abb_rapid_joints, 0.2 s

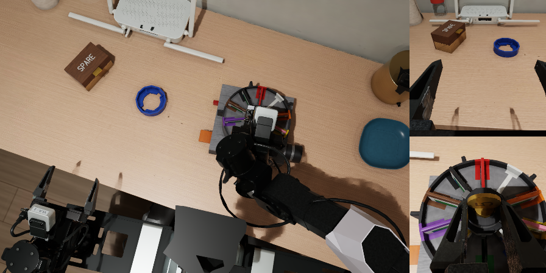R joints 59 107 -67 0 -51 34, 339 -47 147, 86 2 -51, 1 -100 -2, 31. L joints 1 0 -1 -3 0 -1, 124 312 156, 100 -5 -8, -5 -100 -2, 94. Camera 99 21 929, 22 5 -98, 21 -98 0
T_ROB_R: MoveAbsJ [58.9,106.5,-66.9,0.0,-50.6,33.7], vmax, fine, tool0;
T_ROB_R: g_MoveTo 31.2;
T_ROB_L: MoveAbsJ [0.9,0.2,-1.2,-2.8,0.1,-0.7], vmax, fine, tool0;
T_ROB_L: g_MoveTo 94.0;

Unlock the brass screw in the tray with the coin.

T_ROB_R: MoveAbsJ [58.5,105.8,-65.3,-2.2,-49.0,31.3], vmax, fine, tool0;
T_ROB_R: g_MoveTo 19.6;
